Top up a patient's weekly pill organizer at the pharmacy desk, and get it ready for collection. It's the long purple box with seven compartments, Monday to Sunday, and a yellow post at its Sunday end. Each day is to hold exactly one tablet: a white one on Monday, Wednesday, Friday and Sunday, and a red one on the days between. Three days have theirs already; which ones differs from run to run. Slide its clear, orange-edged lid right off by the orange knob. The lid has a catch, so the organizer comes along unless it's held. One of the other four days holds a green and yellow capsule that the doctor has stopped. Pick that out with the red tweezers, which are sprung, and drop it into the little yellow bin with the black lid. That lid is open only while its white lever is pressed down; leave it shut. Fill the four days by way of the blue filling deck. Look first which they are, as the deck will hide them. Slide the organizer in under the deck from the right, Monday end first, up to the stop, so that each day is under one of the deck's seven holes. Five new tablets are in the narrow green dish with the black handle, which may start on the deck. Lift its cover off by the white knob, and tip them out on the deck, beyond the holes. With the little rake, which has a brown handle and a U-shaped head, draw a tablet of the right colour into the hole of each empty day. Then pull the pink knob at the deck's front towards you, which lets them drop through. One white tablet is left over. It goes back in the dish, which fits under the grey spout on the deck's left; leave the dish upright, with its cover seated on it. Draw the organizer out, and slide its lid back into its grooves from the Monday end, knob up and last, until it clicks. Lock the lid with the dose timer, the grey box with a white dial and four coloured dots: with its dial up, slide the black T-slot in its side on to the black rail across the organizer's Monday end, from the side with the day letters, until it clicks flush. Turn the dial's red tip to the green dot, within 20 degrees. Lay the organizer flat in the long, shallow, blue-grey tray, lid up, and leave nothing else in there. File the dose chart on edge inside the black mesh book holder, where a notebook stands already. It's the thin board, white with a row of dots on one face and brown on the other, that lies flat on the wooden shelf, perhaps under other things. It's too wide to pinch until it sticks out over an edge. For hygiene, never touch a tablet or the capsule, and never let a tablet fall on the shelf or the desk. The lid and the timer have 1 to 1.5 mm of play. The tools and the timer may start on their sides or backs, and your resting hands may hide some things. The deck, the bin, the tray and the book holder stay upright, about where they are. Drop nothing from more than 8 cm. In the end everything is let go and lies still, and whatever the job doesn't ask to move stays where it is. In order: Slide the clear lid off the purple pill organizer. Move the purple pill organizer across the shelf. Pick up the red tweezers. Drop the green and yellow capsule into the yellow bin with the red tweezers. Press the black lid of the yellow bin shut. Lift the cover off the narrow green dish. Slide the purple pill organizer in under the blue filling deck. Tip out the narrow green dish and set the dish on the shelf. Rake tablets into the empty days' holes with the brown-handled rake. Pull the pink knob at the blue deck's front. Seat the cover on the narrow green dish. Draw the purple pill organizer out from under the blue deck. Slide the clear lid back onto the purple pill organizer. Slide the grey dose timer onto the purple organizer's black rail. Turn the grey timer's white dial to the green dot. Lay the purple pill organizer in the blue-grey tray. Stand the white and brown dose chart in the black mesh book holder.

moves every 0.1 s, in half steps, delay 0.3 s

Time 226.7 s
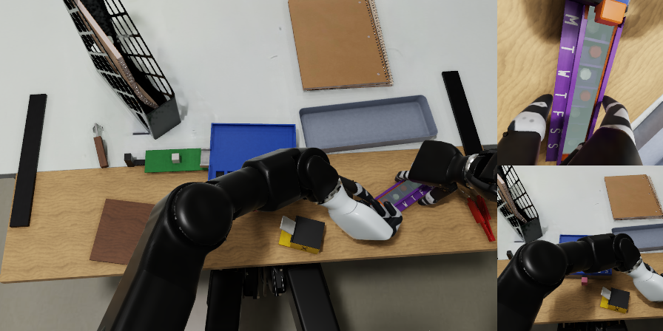C565 R582721341489599510430485569053e616629289 L560710324554574540536523410029e481647297

L502512491498502500493
L502508491498502500493e497514496
L502506491500504500488e496512499
L500504492498502500489
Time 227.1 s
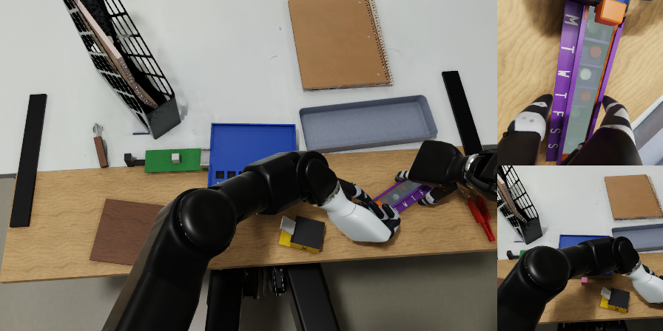C565 R582721341489599510430485569053e616629289 L561713324554574540536522410027e482649296

L499506494498502500492
L499504496500502500495
L499504496500500502495
L499504496500500502495
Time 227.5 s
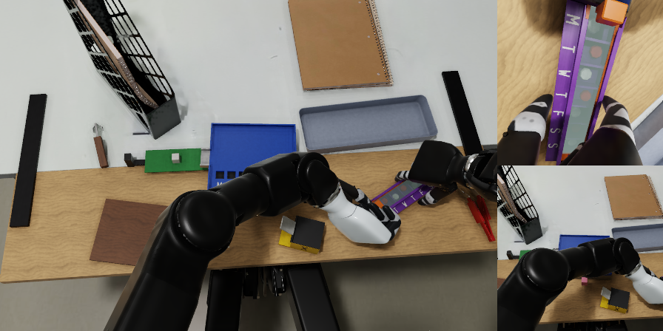C565 R582721341489599510430485569053e616629289 L561713324554574539535522409010e482650296

L498502500500500500495
L500502500500500500514
L500502500500500500495
L500502498500500500493
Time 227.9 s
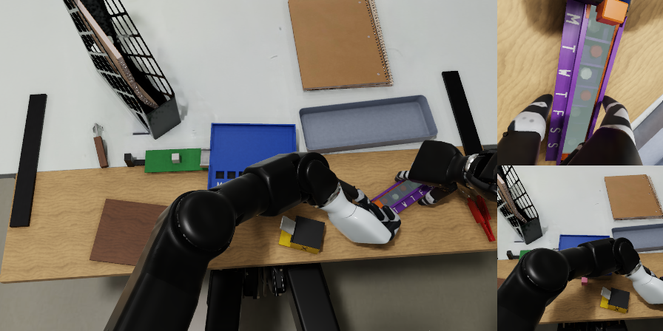C565 R582721341489599510430485569053e616629289 L561713324554574539535522409009e482651296

L498502498500500500495
L498502500500500500495
L500502498500500500495
L500500502496488501514
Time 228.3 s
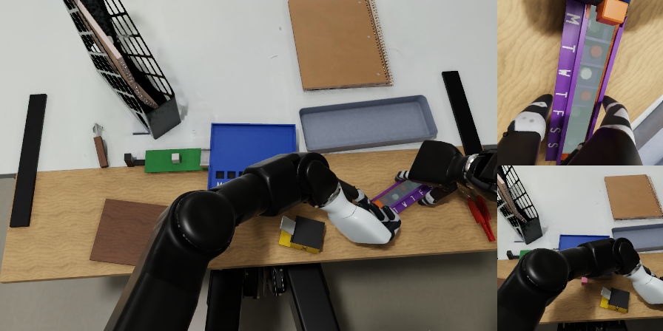C565 R582721341489599510430485569053e616629289 L561713324555574539535522409009e482651296

L498498502490476502495
L495498503490470502493
L494498501490470502495
L496500499488470500495
L495502497490472500495
L497500495490472500514
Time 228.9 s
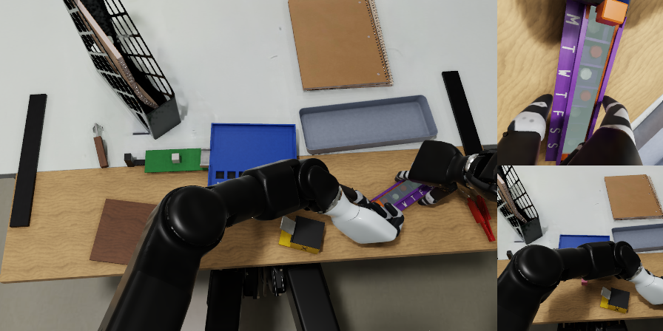C565 R582721341489599510430485569053e616629289 L561713324547576544550518415009e479650297

L497500495488470500496
L497500495488470500494
L497500495488470500500
L497502495487470498500
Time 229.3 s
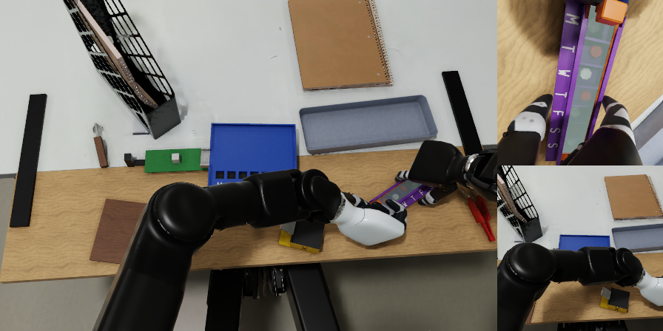C565 R582721341489599510430485569053e616629289 L561713324537579548567513427009e476649298

L499502494489470498500
L500502492489470498496e506490501
L502502489487472498514e513484502
L499502494492474502496
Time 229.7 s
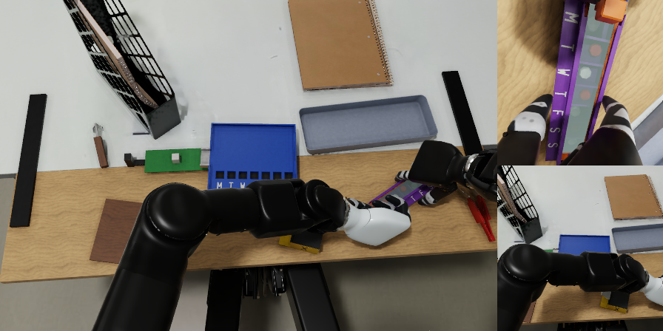C565 R582721341489599510430485569053e616629289 L560713325527582550582509443009e474650298

L501502494492472502492
L499502494492470500496
L501502494492470500500e516496497
L502502491489470498500e518494498
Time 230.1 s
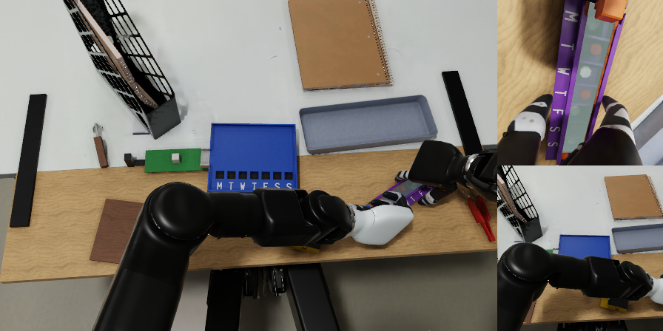C565 R582721341489599510430485569054e616629289 L560713325517585549592504462009e475650298

L502500491492472500514
L502500491491472498496
L504502489489472496494
L504502491489470496500
